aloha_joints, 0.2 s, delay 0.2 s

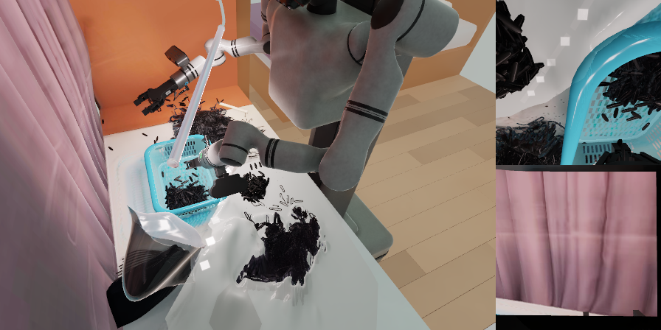R joints -12 118 -70 -72 -76 -46 80, 417 -338 132, 92 23 -30, 24 -97 0, 62. L joints -31 -112 123 78 117 49 -303, 323 -61 69, 16 -66 -73, 99 8 15, 5. Camera 432 568 707, -29 -63 -72, -91 41 1
[-0.543, -1.953, 2.143, 1.355, 2.037, 0.859, -5.296, 0.07, -0.215, 2.061, -1.226, -1.254, -1.320, -0.796, 1.399, 1.00]

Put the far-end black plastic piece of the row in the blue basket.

[-0.602, -2.066, 2.114, 1.046, 1.930, 0.726, -5.072, 0.02, -0.215, 2.061, -1.226, -1.254, -1.320, -0.796, 1.399, 1.00]
